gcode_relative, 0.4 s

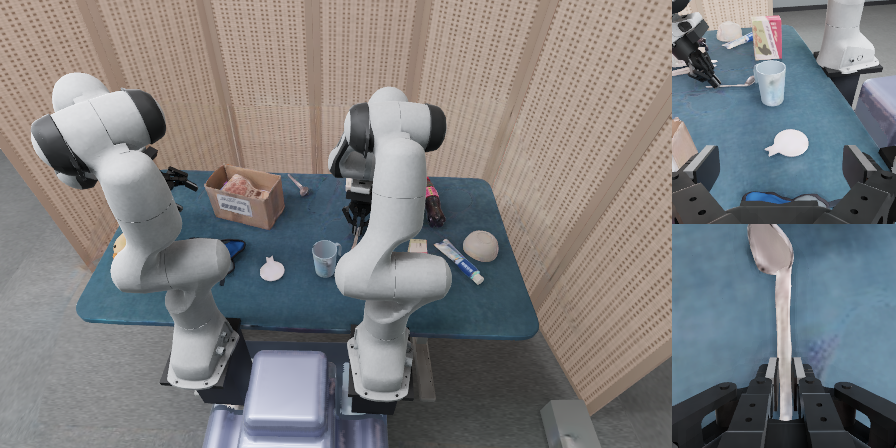R 433 -174 23, -45 8 -89, 17 99 1, 10. L 311 338 262, -17 -88 -45, -98 19 0, 85. Camera -537 -157 1066, 69 4 -72, 6 -100 0

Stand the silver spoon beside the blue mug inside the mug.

T1 G91 G1 X-0.5 Y-0.8 Z30.2 A0.1 B-0.2 C-0.1 S0.0
T2 G91 G1 X0.0 Y0.0 Z0.0 A0.0 B0.0 C0.0 S85.0
